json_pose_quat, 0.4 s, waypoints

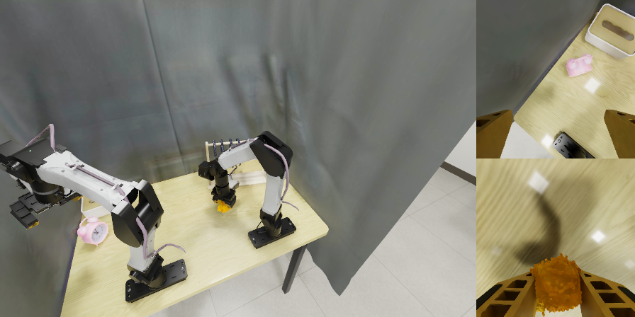R 190 -94 48, -5 -5 -100, -76 -65 6, 35. L 168 428 309, 30 35 -89, 62 -78 -9, 94. Camera -389 90 787, 72 -31 -62, -40 -92 0
{"right": {"position": [0.190, -0.094, 0.048], "rotation": [0.030, 0.907, -0.419, -0.011], "gripper": 0.035}, "left": {"position": [0.168, 0.428, 0.309], "rotation": [0.119, -0.921, -0.312, -0.203], "gripper": 0.094}}

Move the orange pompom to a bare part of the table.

{"right": {"position": [0.157, -0.022, 0.045], "rotation": [0.021, 0.913, -0.407, -0.010], "gripper": 0.021}}
